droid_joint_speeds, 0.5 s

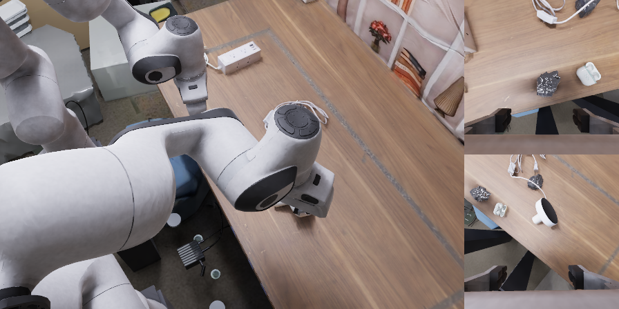R joints 10 -24 -2 -155 -1 130 16, 372 -194 258, -1 0 -100, 62 -78 -1, 78. L joints -5 -9 -2 -165 -1 157 53, 355 209 135, 2 0 -100, -25 -97 0, 78. Camera 140 -449 1004, 23 46 -86, 89 -46 0

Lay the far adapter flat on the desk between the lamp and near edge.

[0.13, 0.24, -0.03, 0.11, -0.02, 0.15, -0.50, 0.00, 0.00, 0.38, 0.02, 0.05, 0.08, 0.31, 0.06, 0.00]
